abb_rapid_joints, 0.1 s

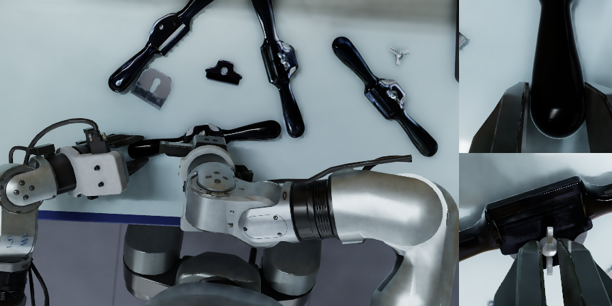R joints -92 -17 96 -18 -26 22 68, 174 57 34, 14 13 -98, -4 99 12, 7. L joints 19 39 9 -24 0 8 -68, 141 141 15, 23 -71 -66, -95 -32 1, 26. Camera 313 54 704, -22 -5 -97, 18 -98 1
T_ROB_R: MoveAbsJ [-92.2,-17.4,96.4,-17.8,-26.3,21.7,68.4], vmax, fine, tool0;
T_ROB_R: g_MoveTo 7.4;
T_ROB_L: MoveAbsJ [19.1,39.5,9.5,-24.0,-0.4,8.1,-67.7], vmax, fine, tool0;
T_ROB_L: g_MoveTo 25.8;

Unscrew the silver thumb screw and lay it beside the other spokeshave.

T_ROB_R: MoveAbsJ [-92.2,-17.4,96.4,-17.8,-26.4,21.5,68.3], vmax, fine, tool0;
T_ROB_R: g_MoveTo 0.0;
T_ROB_L: g_MoveTo 0.0;
